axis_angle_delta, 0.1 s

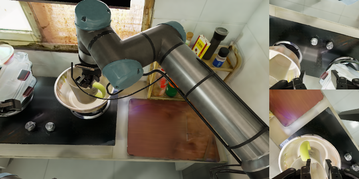R 389 159 409, 15 15 -98, -81 59 -3, 33. L 261 407 407, 45 3 -89, -27 96 -10, 56. Camera 12 36 919, 57 -5 -82, 2 -100 7

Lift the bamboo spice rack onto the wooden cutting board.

right position: 6.8 -10.3 1.1; rotation: 0.05 -0.04 -1.00 11.6; gripper: 3.3
left position: 0.0 0.0 0.0; gripper: 5.6
